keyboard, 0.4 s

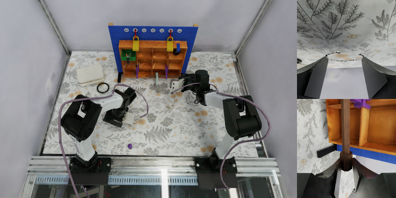R 206 866 640, -49 46 74, 0 -85 53, 21. L -219 950 438, -33 94 8, -27 -1 -96, 65. Camera 981, 0 87 50, 100 0 0

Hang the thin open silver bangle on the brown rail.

R> x12 L> a7 r81 s37 i5 e1 l10 x12
